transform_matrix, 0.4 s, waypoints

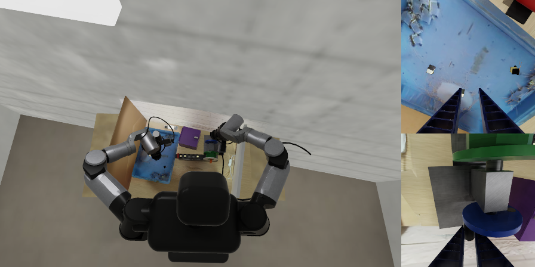R 433 -112 90, 0 17 -99, 2 99 17, 17. L 334 256 64, 0 -1 -100, -91 -42 0, 29. Camera 66 -12 1362, 30 0 -95, 2 -100 1
right matrix: -1.000 0.016 -0.002 0.433 0.016 0.986 0.168 -0.112 0.004 0.168 -0.986 0.090; gripper: 0.017
left matrix: 0.424 -0.905 0.001 0.334 -0.905 -0.424 -0.013 0.256 0.012 0.005 -1.000 0.064; gripper: 0.029

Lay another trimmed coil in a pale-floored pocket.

right matrix: -1.000 0.018 -0.002 0.433 0.017 0.985 0.169 -0.112 0.005 0.169 -0.986 0.090; gripper: 0.000
left matrix: 0.218 -0.976 -0.005 0.333 -0.976 -0.218 0.004 0.308 -0.005 0.004 -1.000 0.045; gripper: 0.030
